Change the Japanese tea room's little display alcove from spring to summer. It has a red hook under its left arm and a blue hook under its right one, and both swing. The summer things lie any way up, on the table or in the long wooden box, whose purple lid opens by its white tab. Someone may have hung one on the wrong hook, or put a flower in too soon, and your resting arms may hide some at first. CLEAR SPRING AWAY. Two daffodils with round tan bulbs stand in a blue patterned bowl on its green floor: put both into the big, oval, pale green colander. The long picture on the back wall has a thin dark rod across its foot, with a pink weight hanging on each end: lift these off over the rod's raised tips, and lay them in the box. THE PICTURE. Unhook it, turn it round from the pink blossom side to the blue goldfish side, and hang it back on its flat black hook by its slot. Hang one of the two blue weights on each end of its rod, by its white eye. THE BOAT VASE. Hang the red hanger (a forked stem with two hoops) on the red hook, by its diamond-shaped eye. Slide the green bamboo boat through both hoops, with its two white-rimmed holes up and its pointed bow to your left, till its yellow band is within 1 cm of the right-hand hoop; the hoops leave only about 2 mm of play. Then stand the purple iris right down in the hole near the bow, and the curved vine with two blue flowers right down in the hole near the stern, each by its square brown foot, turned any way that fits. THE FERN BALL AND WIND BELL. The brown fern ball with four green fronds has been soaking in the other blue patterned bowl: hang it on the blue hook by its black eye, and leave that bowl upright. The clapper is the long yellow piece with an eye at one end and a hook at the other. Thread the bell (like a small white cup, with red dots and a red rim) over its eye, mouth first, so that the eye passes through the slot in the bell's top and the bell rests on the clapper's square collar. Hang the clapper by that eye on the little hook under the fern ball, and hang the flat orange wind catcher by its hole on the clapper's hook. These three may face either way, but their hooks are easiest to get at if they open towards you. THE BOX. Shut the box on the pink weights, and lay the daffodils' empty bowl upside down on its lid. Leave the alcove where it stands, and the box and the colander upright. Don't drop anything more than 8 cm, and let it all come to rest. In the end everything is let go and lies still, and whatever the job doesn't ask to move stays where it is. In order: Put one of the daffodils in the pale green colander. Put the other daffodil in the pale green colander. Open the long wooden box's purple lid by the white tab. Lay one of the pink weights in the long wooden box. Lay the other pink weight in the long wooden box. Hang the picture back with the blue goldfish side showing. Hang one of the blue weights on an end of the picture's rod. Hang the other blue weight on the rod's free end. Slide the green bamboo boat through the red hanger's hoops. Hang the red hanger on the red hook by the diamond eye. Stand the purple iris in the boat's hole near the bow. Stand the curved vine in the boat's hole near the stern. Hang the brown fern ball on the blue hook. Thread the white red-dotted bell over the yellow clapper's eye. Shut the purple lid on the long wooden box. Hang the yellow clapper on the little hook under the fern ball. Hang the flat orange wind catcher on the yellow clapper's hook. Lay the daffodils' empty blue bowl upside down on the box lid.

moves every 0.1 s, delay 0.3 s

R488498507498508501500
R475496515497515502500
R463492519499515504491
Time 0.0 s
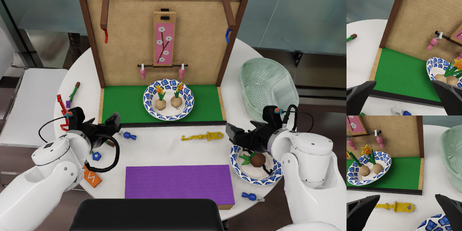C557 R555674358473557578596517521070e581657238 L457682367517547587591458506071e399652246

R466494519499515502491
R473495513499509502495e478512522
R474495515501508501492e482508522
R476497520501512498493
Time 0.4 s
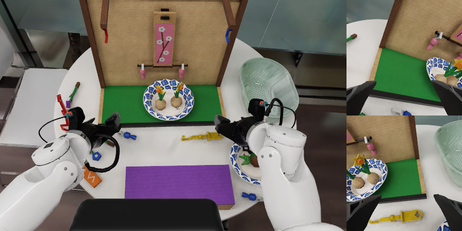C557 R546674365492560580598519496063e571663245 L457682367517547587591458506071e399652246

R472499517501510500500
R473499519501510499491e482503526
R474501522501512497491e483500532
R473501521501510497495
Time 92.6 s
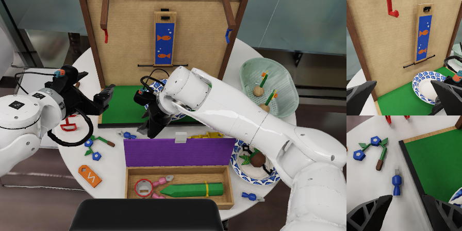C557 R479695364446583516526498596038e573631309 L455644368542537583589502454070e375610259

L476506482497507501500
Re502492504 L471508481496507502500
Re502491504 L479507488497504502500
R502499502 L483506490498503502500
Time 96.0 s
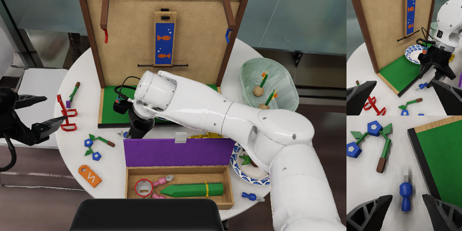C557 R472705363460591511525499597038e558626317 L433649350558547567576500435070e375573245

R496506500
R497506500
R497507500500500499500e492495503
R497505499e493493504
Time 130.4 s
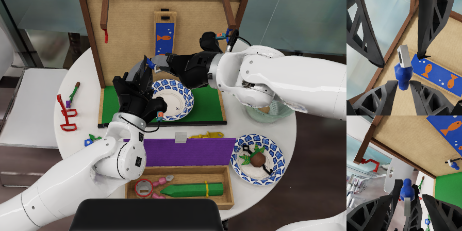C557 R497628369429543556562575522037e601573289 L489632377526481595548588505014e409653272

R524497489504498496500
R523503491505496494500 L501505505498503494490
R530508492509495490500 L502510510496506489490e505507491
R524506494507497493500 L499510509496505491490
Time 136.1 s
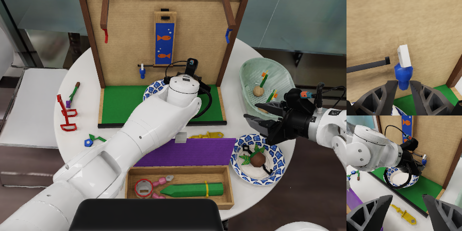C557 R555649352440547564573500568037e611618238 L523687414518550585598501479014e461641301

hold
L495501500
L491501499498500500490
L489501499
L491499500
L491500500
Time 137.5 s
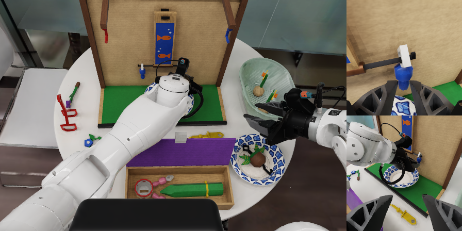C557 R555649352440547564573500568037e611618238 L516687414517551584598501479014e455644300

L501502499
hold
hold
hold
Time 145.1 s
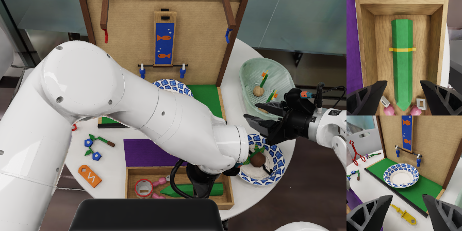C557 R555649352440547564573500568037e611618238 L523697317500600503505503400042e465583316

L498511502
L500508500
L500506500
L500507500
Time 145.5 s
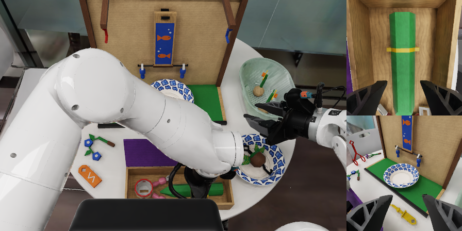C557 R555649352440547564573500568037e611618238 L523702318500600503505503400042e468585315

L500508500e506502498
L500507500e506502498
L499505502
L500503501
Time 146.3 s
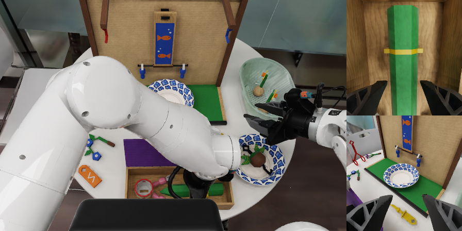C557 R555649352440547564573500568037e611618238 L523707318500600503505503400042e470587315

L500500500500500500466
L500500500500500500466
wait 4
L500487500
L500473499
L501465499
L501465499
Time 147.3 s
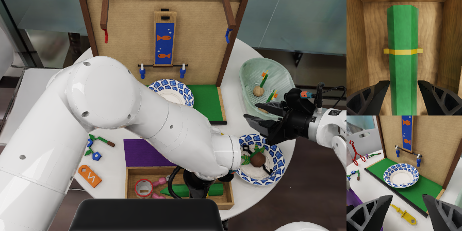C557 R555649352440547564573500568037e611618238 L522705318500600503505503400035e469585315

L499465496503502495490
L497465492506505491490
L494470490505505492490e479465493
R492499498496501505500 L493470492505506490490e475466492
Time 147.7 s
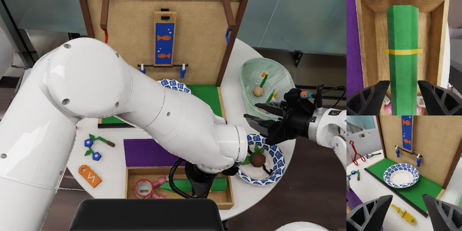C557 R555649352440547564573500568037e611618238 L523691318503600505505505400035e465575314

R485497496492501510500 L490466497507506489490
R486497497493501508500 L490472497505505491490
R486498497492501508505 L490474500506506490490
R482497495491501511505 L487470504507506488490
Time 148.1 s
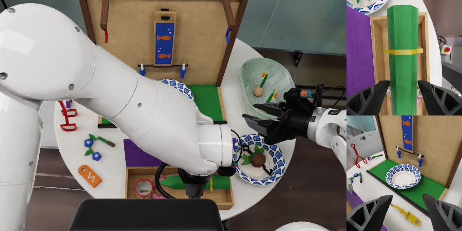C557 R551649351437546562573510567037e612618239 L520677315518597514498514401035e453562311

R487498496493501508500 L488476503505504491490
R487498496492501508500 L486479506506504492490
R483496496491501511500 L484476511508505489490
R486498496493500508500 L485480510506503491490e457500489
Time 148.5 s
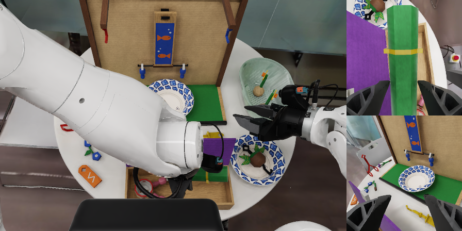C557 R546648350432545558572527564041e612618241 L516666317534592520493524403035e437555307

R487499496493500508505 L484482511505503492490e457504488
R485497496491501510505 L483480516507505490490
R487499497492501508500 L484483516507503491490
R487499497492501508500 L482485516507502492490
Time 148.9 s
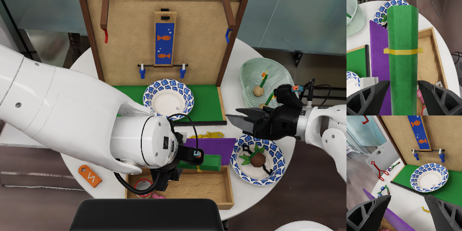C557 R539646348426541553568544559044e612618243 L511657322548584527491535407035e421553301

R485498496491501510500 L481483520509503491490
R487498496493501508500 L482486519507502492490
R486498496492501508505 L482489519508502492490
R482496495491501511505 L480487524511503491490
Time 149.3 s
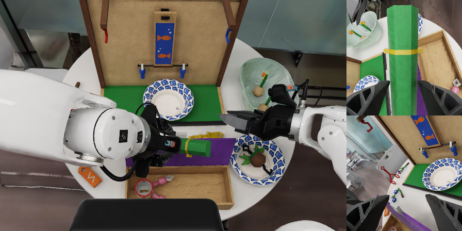C557 R533645346421537549561561551046e613617245 L504649330560572534491549413035e405555294

R485498496493500509500 L483491519508501493490
R484499495492500509500 L483492521510501493490e476519485
R481497495489501512500 L481490525514503492490e474524484
R487499496493501507500 L485496518508500495490
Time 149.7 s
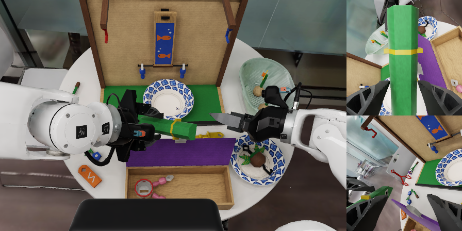C557 R527644344418532546553574542050e613616247 L496645338569560540494560420035e393560285

R487499495493501507505 L487497516509500495490
R481495494490501513505 L486493519515502493490
R477497493488501514500 L483497519517501494490
R477497493488501513500 L486498515517501496490
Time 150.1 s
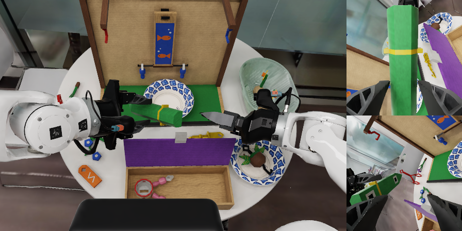C557 R521642343414526545542585531052e614614250 L491641346576545547497574433035e386567281

R477497492488500513500 L489500510517502497490
R477497492488501514500 L490501508518502497490
R479497493489501513500 L493503504516501498490
R482497494490500511500 L495503501513501499490
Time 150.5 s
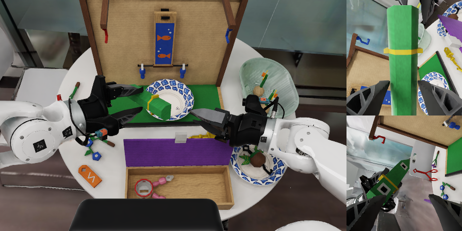C557 R512640340411516542524596514054e614615253 L486639352580526554500590456035e383573279

R486497495492500509500 L497502499510501499490e498511502
R491498496496500505500 L498502500505500500490e498508500
R493498497497500504500 L499500500505500500490
R492497498497501505500 L500499499507501500490
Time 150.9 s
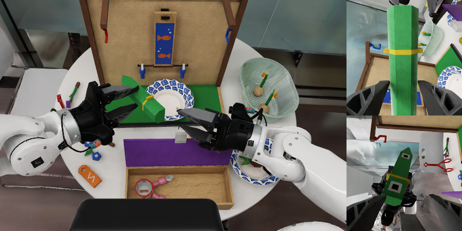C557 R505639338410508542508600498054e612621253 L483640353581513556501597476035e382577281

R492498498496501504500 L500501498505501500490
R493498498496500504500 L500501499505500500490
R493498498497500504500 L500500499505500500490
R493499497497500504500 L500501498505501500490
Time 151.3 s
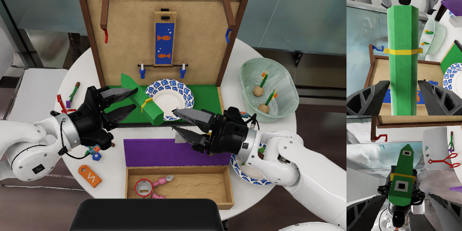C557 R503639337410505543503600493054e611625253 L483640353582509557500599483035e382579281

R494498498497500504500 L500500499505501500490
R497499499
hold
hold
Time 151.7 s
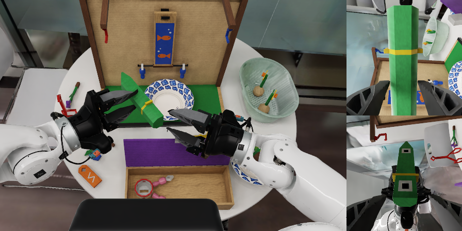C557 R500638336410502543497599489054e609627253 L483640352582505556500600491035e382580283

hold
R491500503501500499500
R484500506
R483499506
R487500506501501500500
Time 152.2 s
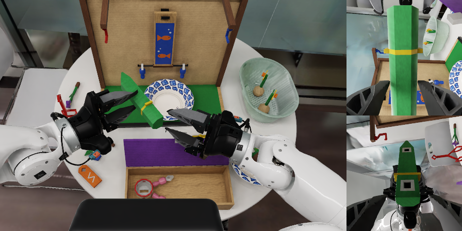C557 R499639337410502543497599489054e608630253 L483640352582505556500600491035e382581283

R493500504
R495500503
R494501504
R494501504
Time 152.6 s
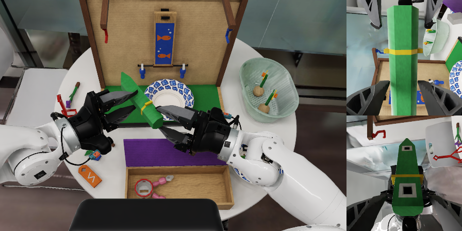C557 R493638339410502543497599490054e605636255 L483640352582505556500600491035e382581283

R495501503
R495501503
R495501504
R496500504
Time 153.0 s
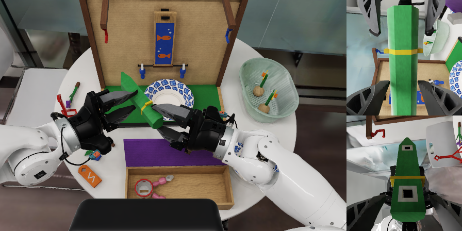C557 R491638340410502543497599490054e603639257 L483640352582505556500600491035e382581283

R498501502500500500460
R500501501500500500460
R500501501500500499461
R500500500500500500466
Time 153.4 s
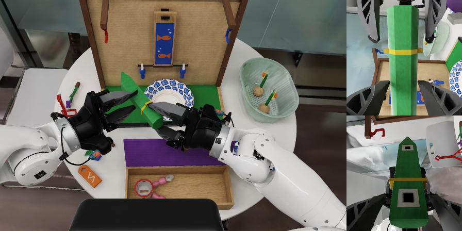C557 R489638341410502543497599490040e601640258 L483640352582505556500600491035e382581283

R500500500500500500466
R500501500500500500466
hold
hold
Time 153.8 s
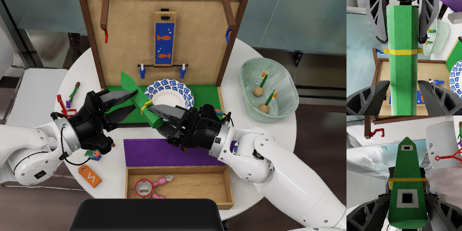C557 R489638341410502543497599490036e601640258 L483640352582505557500600491035e382581283

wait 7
L500500500500500500520
L500500500500500500520
L500500500500500500516
hold
hold
hold
hold
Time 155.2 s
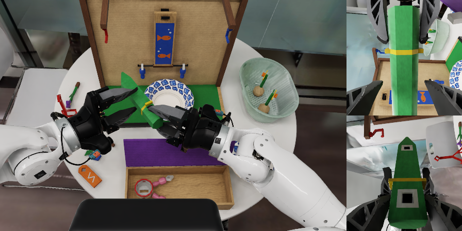C557 R489639341410502543497599490036e601640258 L483640352582505557500600491053e381581281

L488499491
L475499483
L474500485
L476503491496495496500
L474506495494492493500
R503500503507497496490 L478511500492490491496
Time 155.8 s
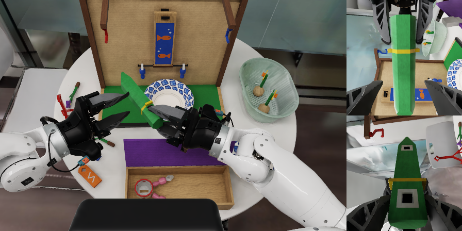C557 R489639341410502543497599490036e601640258 L476639347583505556500600492053e377583273

R505500506514494493490 L483513506491489489500e497515494
R507501511516494492490 L485514508490489488494
R507502511516494492490 L484514509490488489500
R506503511516494493490 L485515509491488490495
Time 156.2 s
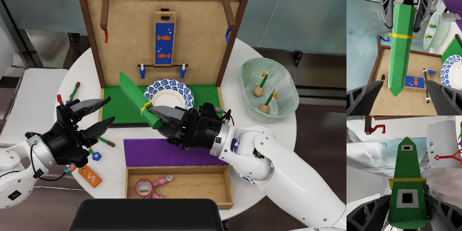C557 R490639341408502539502600501036e601640260 L468643346575501566515597482050e374588264

R505504511515494493490 L486515508491488489500
R504505511515494493490 L485515508491489489495
R504504511516494493490 L485515508491489489500
R504506511515494493490 L485514508490489489495
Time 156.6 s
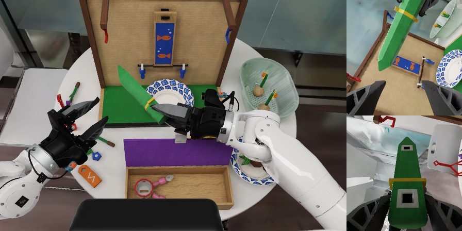C557 R492640345405504530512596525036e600641266 L461649350561499579536589473045e375591268

R504507511515493493490 L486514507490489490500
R503508512515493493490 L485513508491488490495
R502509513515494494490e500489522 L487514508491489489500
R501510512515493494490e501487522 L487514508491489488495
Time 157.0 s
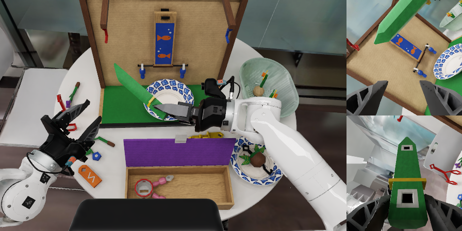C557 R493643348403508521518585549036e597641273 L454655354547502588555578469039e376593272

R503513512516493492490 L485514509491489489500
R502513514516493493490 L485514508491489489495
R501513513515493493490 L484513508491488489500
R500514514515493493490 L485513508491488490495
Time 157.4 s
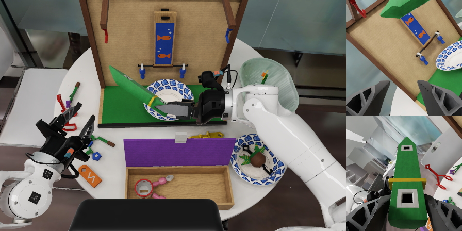C557 R494647353402514513519569570036e596638281 L448661357532508594572562470033e377595275

R500514514516493494490 L485513509492489489500
R500516514516493494490 L485513509492489489495e500506500
R500518513515493493490 L485514509491488490500
R499518514515493493490 L485513509491488489500
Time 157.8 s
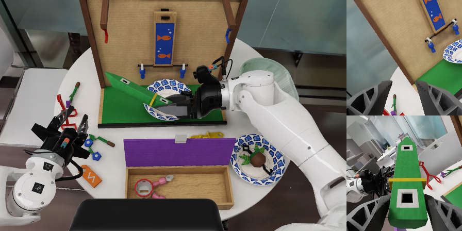C557 R494653358402521506516549586036e593636289 L441667360517517597586545477027e378596277

R499519514515492493490 L485513509491489489500
R500520515515492493490 L484513509491489489500
R500520515515493493490 L484512509492489489500
R500512509509496496490 L491506506496493494500
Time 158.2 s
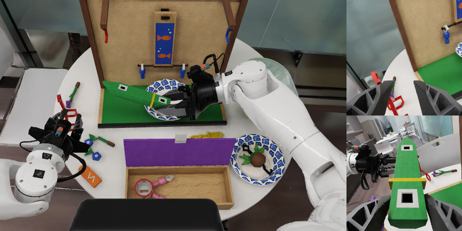C557 R493661363405530501509526596036e588634296 L434674363504529596595527488025e378598278

R499510507507496497490 L492505505496494495500
R500513509509495496490 L491509505494493493500
R499512509508496496490 L490507506496494494500
R500508506506498498490 L493504504498496496500
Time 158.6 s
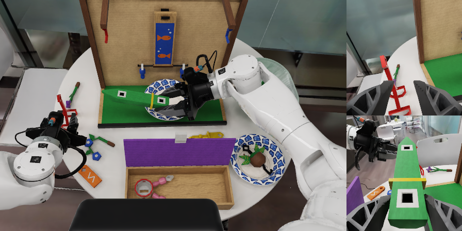C557 R493668367407537499502509600036e584633300 L430678365496538592599514498024e378598278

R500503502503499499490 L494504503497496497500
L494505503497496496500
L494504504497496497500
L494504503497496497500
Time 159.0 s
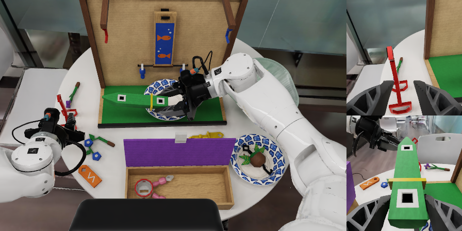C557 R493671369408540498498500600036e582633302 L427681366492544589600507505024e378598279

L496503504498497497500
L495503504498497497500
L495503502498497498500
L497501501
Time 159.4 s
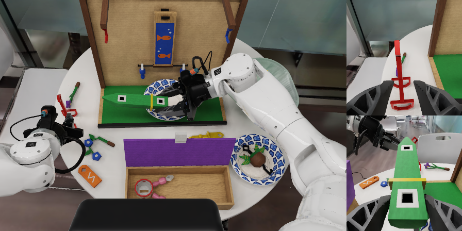C557 R493671369408540498498500600036e582633303 L425683367490548587599502510024e378598279

hold
hold
hold
hold
